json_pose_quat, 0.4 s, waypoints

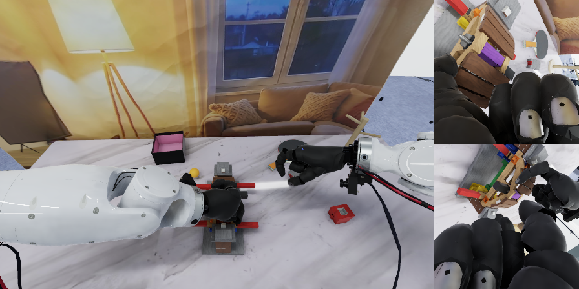R 442 -175 235, -37 66 -65, -93 -26 26, 21, tips -54 -115 189, -42 -143 198, -50 -116 104, -25 -109 113, -14 -106 107. L 432 -20 159, 62 -2 -78, -4 -100 -1, 65, tips -41 97 214, -24 172 218, -23 116 122, -2 109 119, 11 106 112. Camera 164 -9 619, 72 1 -69, 0 -100 -2
{"right": {"position": [0.442, -0.175, 0.235], "rotation": [0.145, -0.691, 0.589, 0.394], "gripper": 0.021, "thumb": [-0.054, -0.115, 0.189], "index": [-0.042, -0.143, 0.198], "middle": [-0.050, -0.116, 0.104], "ring": [-0.025, -0.109, 0.113], "little": [-0.014, -0.106, 0.107]}, "left": {"position": [0.432, -0.020, 0.159], "rotation": [0.001, 0.944, -0.020, 0.330], "gripper": 0.065, "thumb": [-0.041, 0.097, 0.214], "index": [-0.024, 0.172, 0.218], "middle": [-0.023, 0.116, 0.122], "ring": [-0.002, 0.109, 0.119], "little": [0.011, 0.106, 0.112]}}

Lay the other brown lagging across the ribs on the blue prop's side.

{"right": {"gripper": 0.022, "thumb": [-0.053, -0.116, 0.189]}, "left": {"position": [0.437, -0.020, 0.151], "rotation": [0.002, 0.944, -0.020, 0.330], "gripper": 0.023, "thumb": [-0.041, 0.098, 0.214], "little": [0.011, 0.106, 0.111]}}
